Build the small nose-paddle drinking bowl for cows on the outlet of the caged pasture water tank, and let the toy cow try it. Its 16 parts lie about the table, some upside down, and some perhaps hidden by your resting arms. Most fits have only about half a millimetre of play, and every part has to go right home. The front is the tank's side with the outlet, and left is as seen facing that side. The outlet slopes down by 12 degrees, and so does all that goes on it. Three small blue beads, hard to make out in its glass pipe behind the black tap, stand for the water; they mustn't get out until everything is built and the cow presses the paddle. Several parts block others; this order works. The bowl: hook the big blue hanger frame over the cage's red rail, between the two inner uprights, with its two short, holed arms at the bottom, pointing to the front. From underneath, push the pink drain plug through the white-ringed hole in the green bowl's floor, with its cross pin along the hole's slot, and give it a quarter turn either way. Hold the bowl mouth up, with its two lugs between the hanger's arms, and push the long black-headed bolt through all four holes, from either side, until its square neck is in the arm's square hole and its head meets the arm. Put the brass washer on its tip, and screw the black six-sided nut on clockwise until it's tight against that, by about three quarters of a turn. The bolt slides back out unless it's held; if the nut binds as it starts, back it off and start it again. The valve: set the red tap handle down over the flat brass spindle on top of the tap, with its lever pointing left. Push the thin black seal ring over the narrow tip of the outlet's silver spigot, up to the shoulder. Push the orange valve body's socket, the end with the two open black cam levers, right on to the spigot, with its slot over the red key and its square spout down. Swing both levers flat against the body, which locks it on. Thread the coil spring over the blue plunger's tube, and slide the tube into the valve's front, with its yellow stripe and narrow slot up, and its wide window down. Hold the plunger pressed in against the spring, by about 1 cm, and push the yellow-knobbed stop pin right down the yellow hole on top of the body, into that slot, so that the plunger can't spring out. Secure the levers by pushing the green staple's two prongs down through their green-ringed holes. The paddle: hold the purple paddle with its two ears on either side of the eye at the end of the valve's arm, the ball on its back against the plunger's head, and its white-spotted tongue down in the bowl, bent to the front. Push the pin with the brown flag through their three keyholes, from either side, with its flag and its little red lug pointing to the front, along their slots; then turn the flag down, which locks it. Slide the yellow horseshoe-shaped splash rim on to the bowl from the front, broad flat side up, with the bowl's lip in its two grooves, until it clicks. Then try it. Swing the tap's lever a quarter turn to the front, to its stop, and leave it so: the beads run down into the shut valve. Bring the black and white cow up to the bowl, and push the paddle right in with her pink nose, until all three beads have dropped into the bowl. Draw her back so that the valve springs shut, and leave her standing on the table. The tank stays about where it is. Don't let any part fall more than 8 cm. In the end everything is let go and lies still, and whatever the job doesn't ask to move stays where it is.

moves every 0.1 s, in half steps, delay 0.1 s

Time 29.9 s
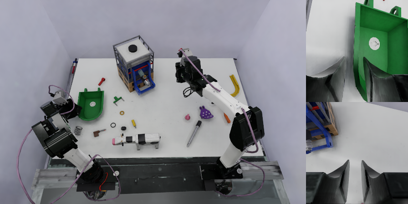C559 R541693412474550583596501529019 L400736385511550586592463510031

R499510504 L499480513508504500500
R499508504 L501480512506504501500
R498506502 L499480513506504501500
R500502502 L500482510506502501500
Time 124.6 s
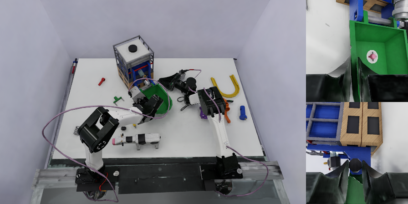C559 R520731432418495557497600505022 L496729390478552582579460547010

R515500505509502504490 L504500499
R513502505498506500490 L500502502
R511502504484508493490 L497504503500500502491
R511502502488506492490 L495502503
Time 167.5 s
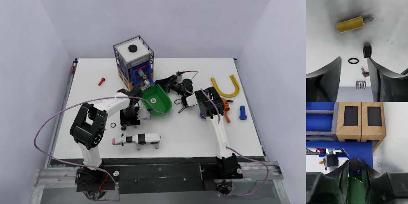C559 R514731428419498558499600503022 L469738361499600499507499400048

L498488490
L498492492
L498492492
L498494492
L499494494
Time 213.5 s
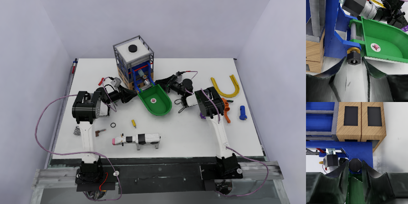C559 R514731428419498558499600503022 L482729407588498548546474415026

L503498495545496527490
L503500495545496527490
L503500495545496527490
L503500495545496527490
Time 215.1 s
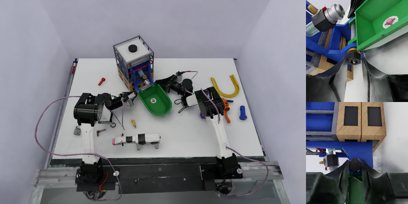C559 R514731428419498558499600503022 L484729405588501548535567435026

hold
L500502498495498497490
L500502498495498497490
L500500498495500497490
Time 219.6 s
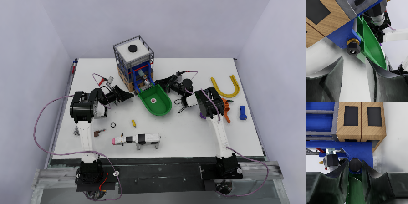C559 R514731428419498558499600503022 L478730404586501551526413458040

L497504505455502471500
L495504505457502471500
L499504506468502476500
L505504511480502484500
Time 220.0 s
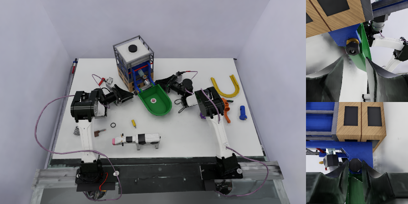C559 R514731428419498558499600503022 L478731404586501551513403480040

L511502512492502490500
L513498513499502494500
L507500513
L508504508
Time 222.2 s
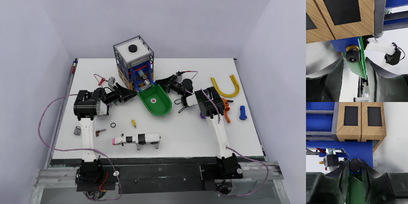C559 R514731428419498558499600503022 L481730407587499550507401486040

L498506502491498496500
L498506502493500497500
L498506502493500497500
L498504502
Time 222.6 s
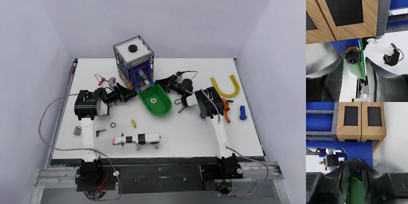C559 R514731428419498558499600503022 L481731408586499550506401487040

hold
hold
hold
hold
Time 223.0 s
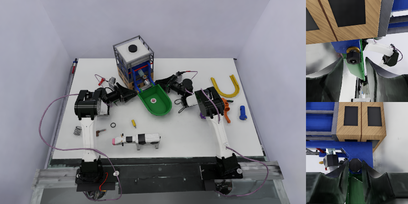C559 R514731428419498558499600503022 L481731408586499550505401489040

hold
hold
L498502498498500500460
L498502498498500500460
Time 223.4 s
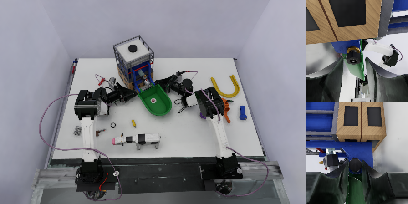C559 R514731428419498558499600503022 L481731408586499550505401489026

L500502498498500500474
L500498498500500500476
L500498498500500500476
L500498498500500500476
L502498498514500509490
L504496499529500518490
L502494500543500525490
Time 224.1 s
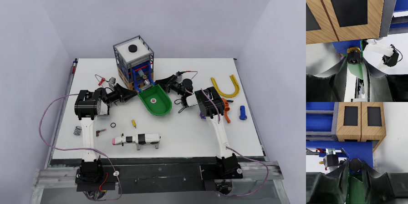C559 R514731428419498558499600503022 L481731408586499550507401486025

L502494498550498530490
L503494497552498533490
L503494497552496533490
L503494497552496533490
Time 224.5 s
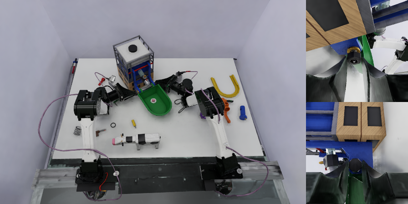C559 R514731428419498558499600503022 L481730408587499550519409464025

L503494497552496533490
L505496497555496535490
L505496497555496535490
L505496497555496535490
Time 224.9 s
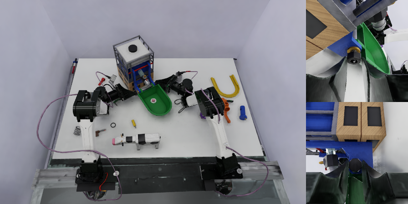C559 R514731428419498558499600503022 L482730408587499550532424443025

L505496497552496533490
L505496497552496533490
L505498497552496533490
L505498495552496533490
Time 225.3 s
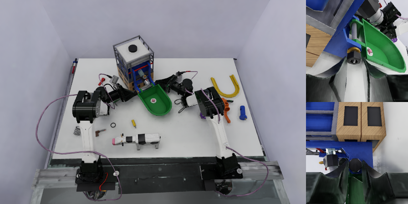C559 R514731428419498558499600503022 L482729407587499550542445427025

L505498495552496533490
L505498495552496533490
L505500495552498533490
L505500495554498533490
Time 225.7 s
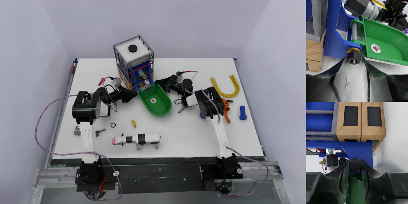C559 R514731428419498558499600503022 L483729407586499550548471417025

L505500495554498533490
L503500493554496533490
L503500493552496533490
L503500493552494533490
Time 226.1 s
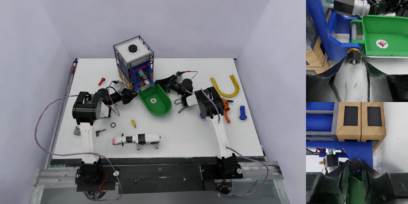C559 R514731428419498558499600503022 L483729406587499550550500413025

L503502493552496533490
L503502493552496533490
L503502493552496533490
L503502493550496532490
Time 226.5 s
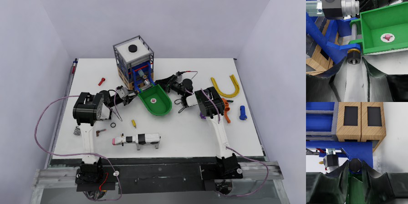C559 R514731428419498558499600503022 L484729406587499550548530417025

L503502493550496532490
L503504495550496532490
L503504495550496532490
L503502495538496524490
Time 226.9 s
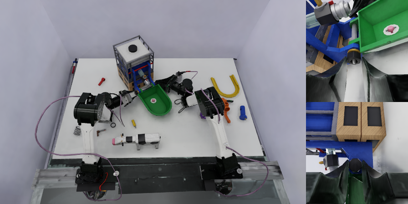C559 R514731428419498558499600503022 L484729405587500550542555428025

L501502496524496515490
L501502496512496508490
L501500496507496505490
hold
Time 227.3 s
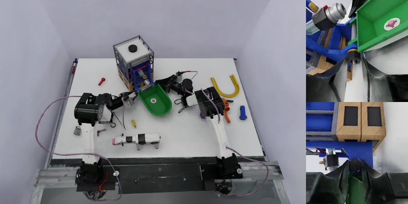C559 R514731428419498558499600503022 L484729405586500550538564433025

hold
hold
hold
hold
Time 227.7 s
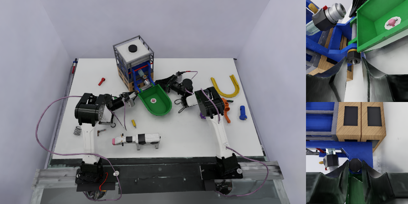C559 R514731428419498558499600503022 L484729405585500552539566435025

hold
L500500498498502498515
L500500498498502498515
L500500498498502498515
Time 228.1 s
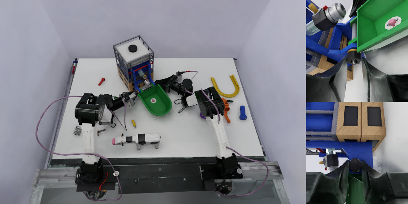C559 R514731428419498558499600503022 L484730405585501552539565435038

hold
hold
hold
hold
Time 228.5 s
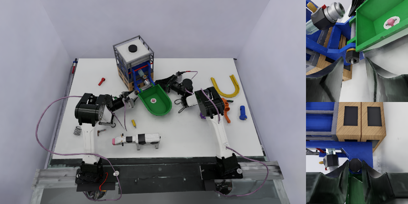C559 R514731428419498558499600503022 L484730405585501552539565435040

L484498493
L470498486
L468500485
L473494488490500494500
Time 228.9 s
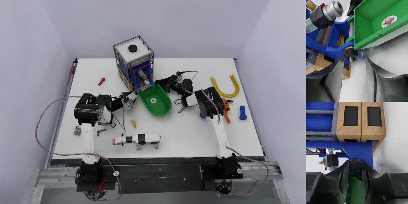C559 R514731428419498558499600503022 L482731403586502552539563433040

L484484493483502487500
L493480495473502479500
L494484499464500475500
L495488503457500473500
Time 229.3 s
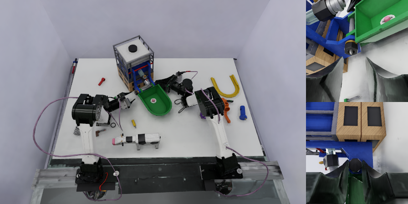C559 R514731428419498558499600503022 L480730402586501551543552426040

L495490505455500471500
L494484510454500469500
L494482510454500469500
L494484510454500469500
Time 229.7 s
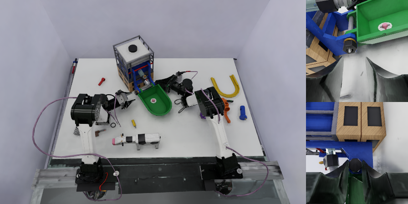C559 R514731428419498558499600503022 L480731402586502551549527417040

L496484509452500470500
L496486509452500470500
L496488509453500472500
L494490510453500472500
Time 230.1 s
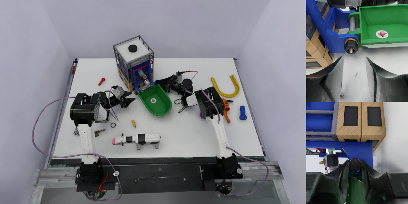C559 R514731428419498558499600503022 L479730403586501551551499414040

L494492510453500472500
L493494508452500470500
L493498508452500470500
L493502508450500470500
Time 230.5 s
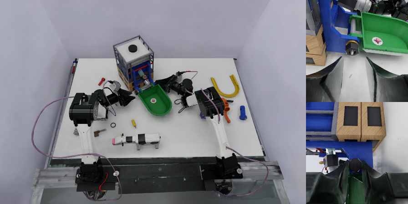C559 R514731428419498558499600503022 L479728403586500551549474417040

L493508508450500470500
L495514507448500470500
L495516505448502470500
L495516505448502470500
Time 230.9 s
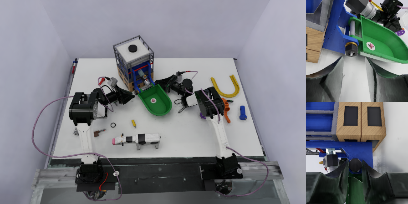C559 R514731428419498558499600503022 L479728404586500550543449426040

L493514508448500470500
L493512508448500470500
L493512508448500470500
L493512508451500472500
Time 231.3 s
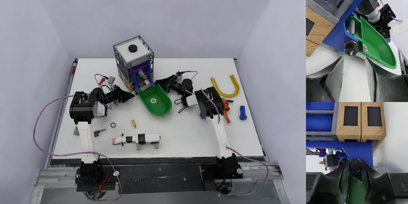C559 R514731428419498558499600503022 L479728404587500550534427441040

L493512508451500472500
L493512506451500472500
L493512508450500470500
L493512508450500470500
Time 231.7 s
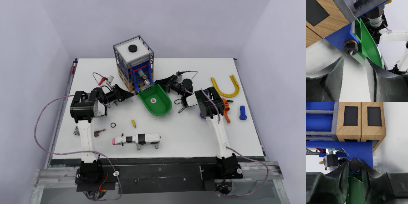C559 R514731428419498558499600503022 L478729405587500550522411461040

L493512508452500470500
L500508508467500479500
L505502511480498486500
L509500514492498492500
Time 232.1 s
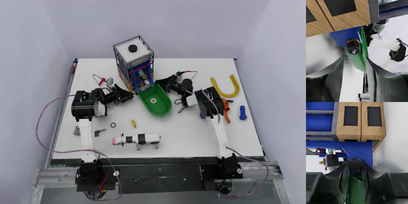C559 R514731428419498558499600503022 L478731405587501550511402483040

L512500516
L507504515
L507508511
L506508509
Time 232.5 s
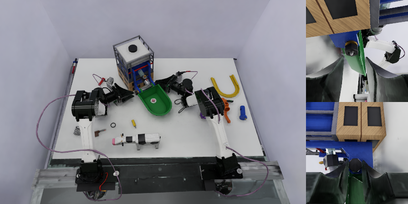C559 R514731428419498558499600503022 L479730405587500549508401486040

L505508511504496501500
L505508511506496501500
L504506509506498501500
L501504506
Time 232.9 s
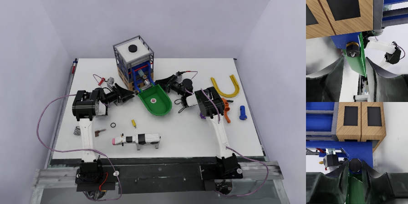C559 R514731428419498558499600503022 L479731406587500550508401485040

hold
L498496502
hold
hold
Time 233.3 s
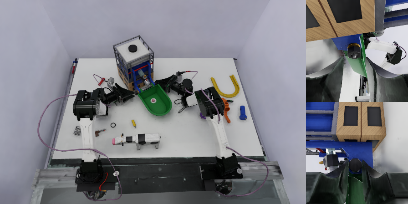C559 R514731428419498558499600503022 L479731407586499550508402484040

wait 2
L504500501
L509502504498500500500
L509502504
L514504507
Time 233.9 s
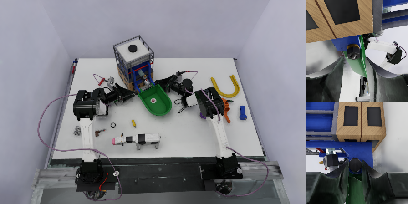C559 R514731428419498558499600503022 L480730407586498550508402483040

L516506507494500499500
L511508506494500499500
L507510503492500500500
L502512502492500500500
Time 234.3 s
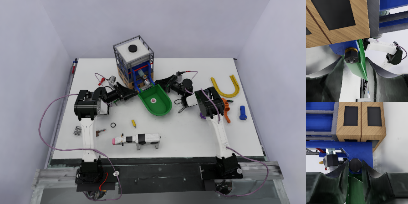C559 R514731428419498558499600503022 L482730408587498550508402481040

L500512502492498500500
L500510502492498500500
L500510500492498500500
L502510500492500500500
L502508498
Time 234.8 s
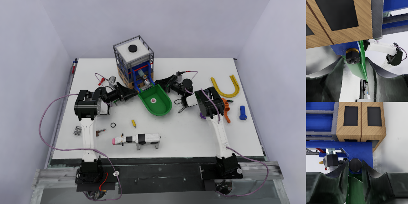C559 R514731428419498558499600503022 L482730409586499551508402483040

L502506498
L502502498
hold
hold
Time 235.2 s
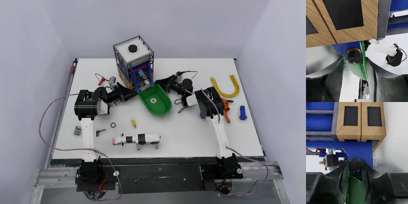C559 R514731428419498558499600503022 L482731408586500551508401485040

hold
L500500498500500500460
L500500498500500500460
L500500498500500500475
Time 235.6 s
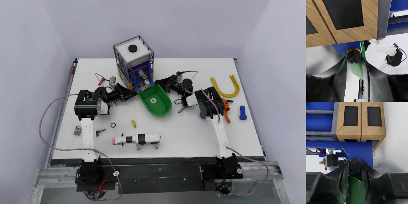C559 R514731428419498558499600503022 L482731408586500550508401485025

L500502498500500500476
L500502498500500500476
L500502498500500500476
L502500500514500509490
L504498499528500516490
L504498499540500524490
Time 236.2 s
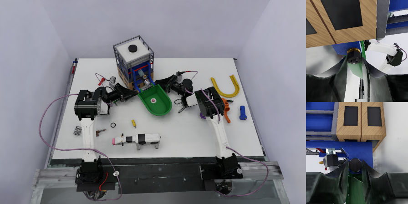C559 R514731428419498558499600503022 L482731409586499550510402481025

L504496499545498529490
L503498497548498530490
L503498497548498532490
L504496499548498532490
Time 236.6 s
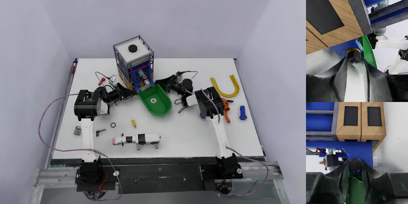C559 R514731428419498558499600503022 L482730408586498550521411460025

L503498497548498532490
L503498497548498532490
L503498497548498532490
L505498497546498533490
